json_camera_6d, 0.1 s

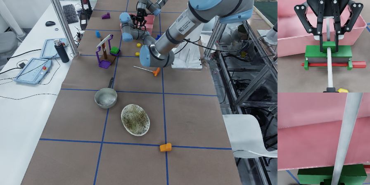R -6 -599 1551, -18 95 27, 95 24 -20, 29. L -42 -520 1479, 19 6 98, 94 27 -20, 15. Camera 1015, 0 -59 -81
{"right": {"position": [-0.006, -0.599, 1.551], "rotation": [0.252, -0.225, 0.941, 0.951, 0.235, -0.199], "gripper": 0.029}, "left": {"position": [-0.042, -0.520, 1.479], "rotation": [0.274, -0.962, 0.006, 0.943, 0.268, -0.197], "gripper": 0.015}}

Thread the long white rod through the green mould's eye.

{"right": {"position": [-0.005, -0.594, 1.556], "rotation": [0.252, -0.227, 0.941, 0.952, 0.235, -0.198], "gripper": 0.000}, "left": {"position": [-0.042, -0.517, 1.484], "rotation": [0.271, -0.962, 0.004, 0.944, 0.265, -0.197], "gripper": 0.000}}
